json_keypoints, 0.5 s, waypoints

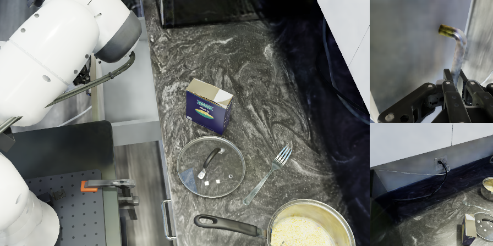R 125 540 -129, 54 30 -79, -82 1 -57, 12. Camera 286 -337 943, 9 52 -85, 98 -18 0
{"arm": {"points": [59.5, 504.6, -34.4, 137.7, 540.1, -119.8, 111.5, 540.3, -137.8]}}

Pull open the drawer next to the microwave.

{"arm": {"points": [58.8, 501.8, -34.0, 130.8, 538.7, -123.2, 114.1, 538.9, -134.3]}}
